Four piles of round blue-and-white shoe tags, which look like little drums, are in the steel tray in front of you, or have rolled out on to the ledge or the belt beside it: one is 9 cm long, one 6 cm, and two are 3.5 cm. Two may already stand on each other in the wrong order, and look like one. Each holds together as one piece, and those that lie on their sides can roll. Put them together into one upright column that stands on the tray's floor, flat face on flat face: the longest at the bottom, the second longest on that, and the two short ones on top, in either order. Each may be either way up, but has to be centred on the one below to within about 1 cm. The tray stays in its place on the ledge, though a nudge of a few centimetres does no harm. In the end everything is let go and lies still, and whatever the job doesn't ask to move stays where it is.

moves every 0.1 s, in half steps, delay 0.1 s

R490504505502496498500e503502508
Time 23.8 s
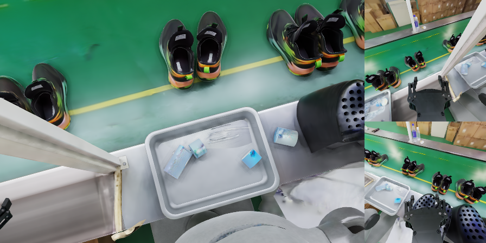C577 R605654307447560560575500566071e642659202 L405653248506558581600502492071e435658139

R466512518505482491500e511504531
R429520533512464481500e520506562
R395528539517450472500e525502590
R373532535522438464500e525494606
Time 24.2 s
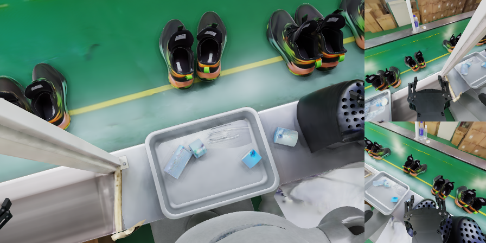C577 R596657312444562555562488577071e645660211 L405653248506558581600502492071e435658139

R364536526526430455500e522482618
R368538511529428449500e516466619
R383540500531428445500e507454610
R409542493527434445500e502446596
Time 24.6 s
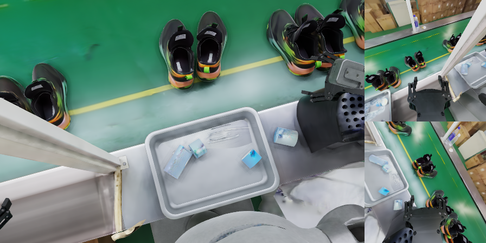C577 R571665317444572540510458590071e649655232 L405653248506558581600502492071e435658139

R437538490523446451500e496444577
R461530490518460462500e495454551
R479518492510476477500e495470531
R492506497503490490500e497488512
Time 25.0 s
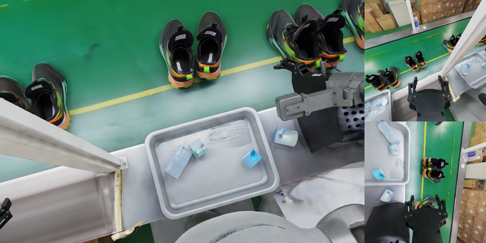C577 R559672316455583535465448578071e648646247 L405653248506558581600502492071e435658139

hold
hold
hold
hold
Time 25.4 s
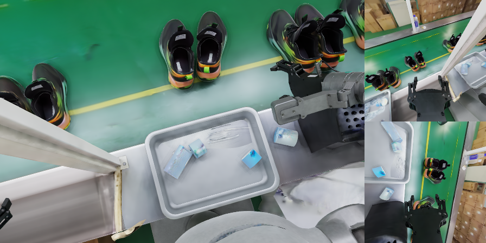C577 R558672316457584534462449577071e648644248 L405653248506558581600502492071e435658139

Re500504498
R500500504502500500500e500504498
R499498512506500501500e500504498
R498498516508500501500e500504498
R498498518508500501500e500504502
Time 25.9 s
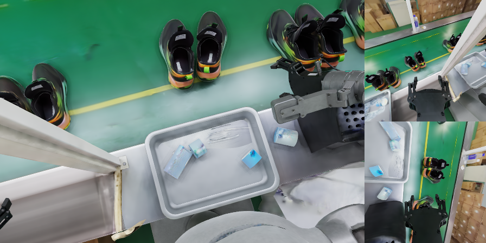C577 R559672318457582537462446575071e648645249 L405653248506558581600502492071e435658139

R496496522512498501500e498506502
R495492529514498501500e498506504
R493492533514500501500e499504506
R494488537518500500500e499504506
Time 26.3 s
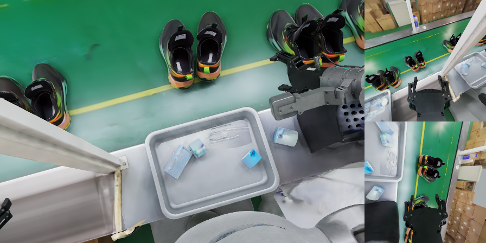C577 R558671324457578545462439569071e648646249 L405653248506558581600502492071e435658139

R492486537520498500500e499506506
R488486537520496500500e497508506
R486484540522496502500e497508508
R486478542524494502500e497506508
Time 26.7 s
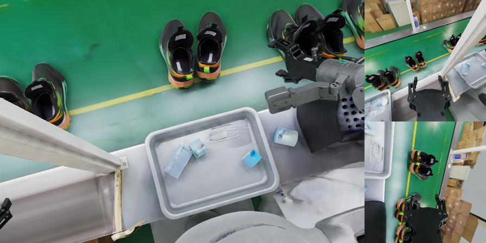C577 R556668331456572554460430560071e647646251 L405653248506558581600502492071e435658139

R484478538524494500500e497506510
R482476538524494500500e495504513
R476472537526492499500e495504513
R476470537528490499500e495504513
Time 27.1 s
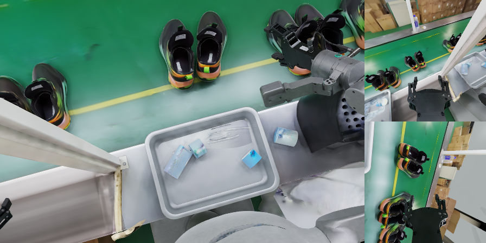C577 R553664340454561564458421544071e647647253 L405653248506558581600502492071e435658139

R471468533530488499500e495504513
R469468529530488499500e495502513
R464468524528486499500e493500515
R462466518530486497500e494500517
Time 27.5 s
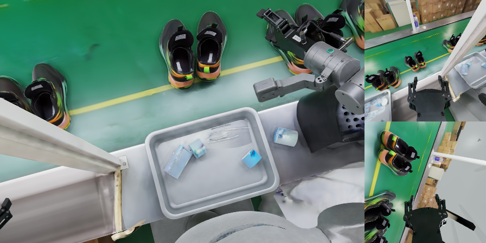C577 R547657346449546572454414522071e646648255 L405653248506558581600502492071e435658139

R459466514530484497500e494498517
R454466507530482495500e494496517
R454468505530482495500e494494517
R451468497530480495500e494494517
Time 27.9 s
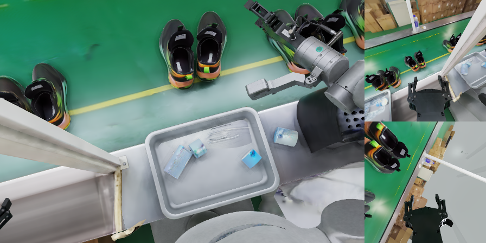C577 R539651349441532575450414497071e645647258 L405653248506558581600502492071e435658139

R451474491529478493500e493492515
R450478487529476491500e493490515
R450482483527476491500e493488515
R451486477525476491500e493488515
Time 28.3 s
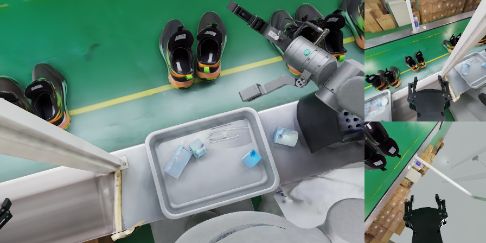C577 R529646347431520570448420471071e643645261 L405653248506558581600502492071e435658139

R453490471525476489500e495486513
R455496468525476487500e495484513
R458502466523476488500e495484511
R462508464521474486500e497484508
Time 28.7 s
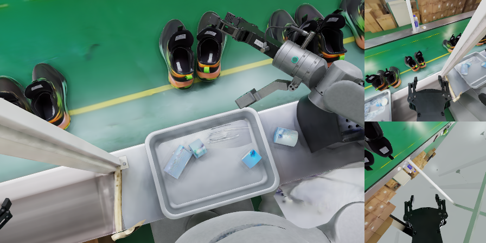C577 R519645341420513558449433445071e642642263 L405653248506558581600502492071e435658139

R466514463521474486500e497482506
R472518463519476486500e497482506
R476524460517476484500e498482504
R480526462517476484500e498482502
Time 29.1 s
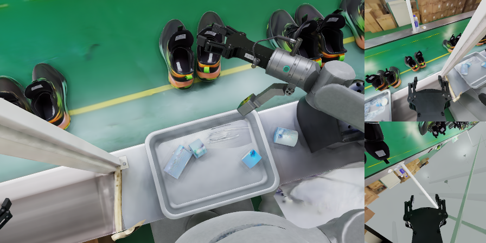C577 R513648334413515546454445430071e642639264 L405653248506558581600502492071e435658139

R486530463515478484500e498482502
R492534465512480483500e500482500
R497534466510480483500e500482498
R501534468509480485500e500484498
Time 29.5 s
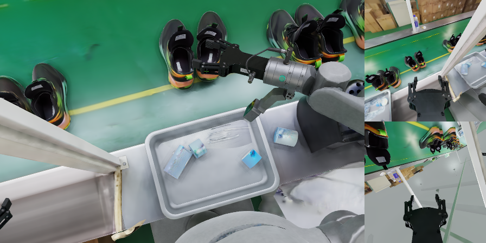C577 R511655326408522533460458418071e642636264 L405653248506558581600502492071e435658139

R505536471509482485500e500484498
R507538473506484483500e500484498
R510536475505486485500e500486496
R512532477505486487500e502488496
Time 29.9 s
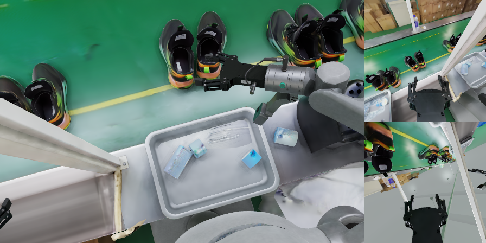C577 R512663319407530523467466412071e642633263 L405653248506558581600502492071e435658139

R514532479505488485500e502488496
R516530482503490488500e502488496
R514526482501490490500e502490496
R515524486501492490500e500492498
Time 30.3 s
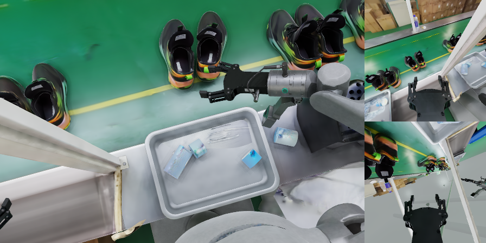C577 R515670315409538515472471408071e642631262 L405653248506558581600502492071e435658139

R513520489503492490500e500492498
R511518491501494492500e500494498
R509514493499496494500e500494498
R508510495e500496498
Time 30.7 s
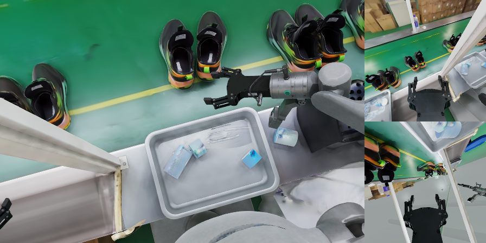C577 R517674313411543511475473407071e642630262 L405653248506558581600502492071e435658139

R504506498e500496500
Re500498500
hold
hold
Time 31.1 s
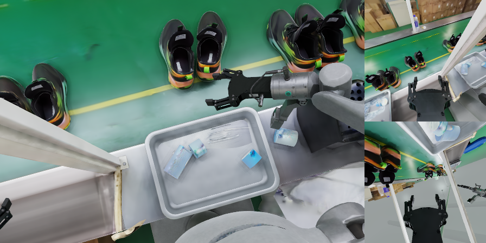C577 R518675312411544511475473407071e642629261 L405653248506558581600502492071e435658139

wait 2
R500504498502496498500e496494504
R496512498505490491500e489482515
R492522501509484487500e479470530
R488534497512476481500e466460544
